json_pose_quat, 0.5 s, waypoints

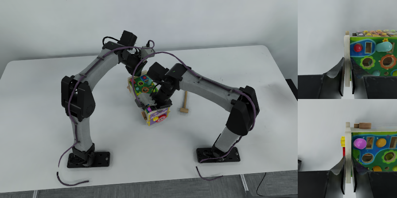R 184 -31 168, -20 42 -89, 90 44 0, 11. L 398 58 174, 26 -50 -83, -90 -44 -1, 11. Camera -182 12 898, 50 0 -86, -3 -100 -2
{"right": {"position": [0.184, -0.031, 0.168], "rotation": [0.202, -0.514, -0.824, -0.126], "gripper": 0.011}, "left": {"position": [0.398, 0.058, 0.174], "rotation": [0.150, 0.810, -0.507, 0.254], "gripper": 0.011}}

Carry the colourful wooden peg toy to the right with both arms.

{"right": {"position": [0.169, -0.065, 0.154], "rotation": [0.193, -0.589, -0.772, -0.139], "gripper": 0.000}, "left": {"position": [0.399, -0.012, 0.154], "rotation": [0.186, 0.762, -0.574, 0.236], "gripper": 0.000}}
